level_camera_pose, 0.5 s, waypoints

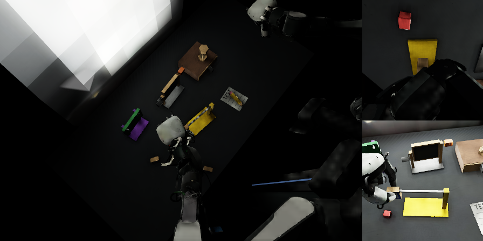R 319 820 631, -19 98 -8, -37 0 93, 29, tips -48 -99 66, -48 -44 71, -30 -74 2, -42 -74 -12, -52 -71 -29. L 11 899 233, 42 82 38, -66 -1 75, 14, tips 12 -89 76, 12 -48 77, 18 -73 14, 36 -72 6, 55 -70 -2. Camera 1011, 0 96 29, 100 0 0
R580705408481598492463500593029t500500500i500500500m500500500r500500500l500500500 L503725308542582538434499575014t500500500i500500500m500500500r500500500l500500500

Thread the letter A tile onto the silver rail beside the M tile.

R580705408481598492463500593035i500499500 L503725308543582538434500575034t499494502i500505502
